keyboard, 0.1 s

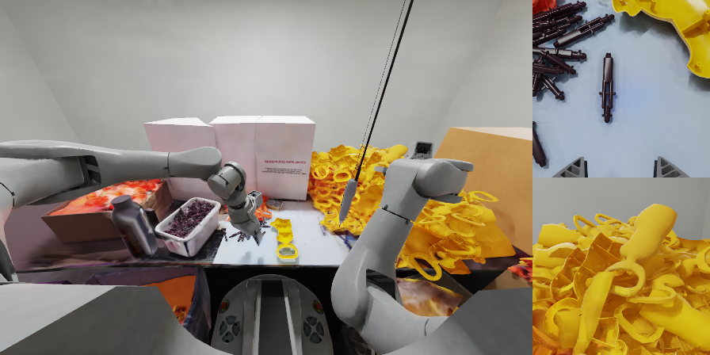R 518 265 557, 45 34 82, 88 0 -48, 119. L -51 513 434, 15 96 23, 85 0 -53, 44. Base. Camera 573, 0 46 89, 100 0 0

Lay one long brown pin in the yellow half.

L> x1 B 5 0 0.0
